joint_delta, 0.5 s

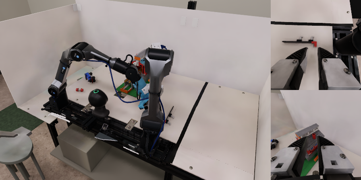R joints 13 93 -51 -55 -35 43, 433 -62 341, 71 66 -25, 68 -73 -1, 26. L joints -74 121 -92 -16 33 26, 134 -250 206, 4 -58 -81, -100 -5 -1, 29. Camera -543 -509 840, 71 40 -57, 49 -87 0

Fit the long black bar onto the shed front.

L494501499493502510501
